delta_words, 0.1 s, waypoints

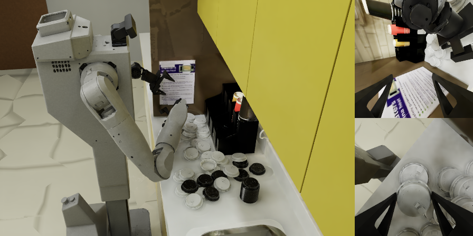R -40 1245 1694, -29 92 25, 66 1 75, 77. L -49 1005 1772, 83 55 12, -54 84 -8, 89. Camera 1305, 0 56 83, 100 0 0

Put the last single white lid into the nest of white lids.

R left 2 away 2 tipaway 0 close 5 L right 0 tipaway 0
